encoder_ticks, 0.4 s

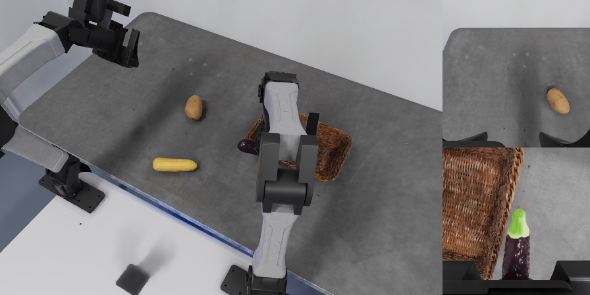R joints 24 107 92 -75 10 102, 321 -145 120, 6 -15 -99, -98 -22 -3, 28. L joints 0 72 73 -44 -1 1, 332 307 242, 74 1 -67, 0 -100 -2, 74. Camera -221 -313 895, 52 28 -81, 48 -88 0
2326,3269,3100,1190,2156,3206,28,2047,2866,2882,1550,2041,2058,74

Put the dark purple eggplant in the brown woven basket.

2246,3344,3212,1157,2155,3215,0,2047,2866,2882,1551,2041,2058,74
